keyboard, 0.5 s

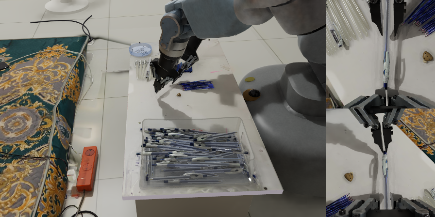R 25 588 883, -50 74 -45, -81 -22 54, 18. L -25 582 809, -24 94 24, 79 34 -51, 4. Camera 609, 0 63 78, 100 1 0

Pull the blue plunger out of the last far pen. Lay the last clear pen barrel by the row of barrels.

R> s1 x17 L> d1 x4
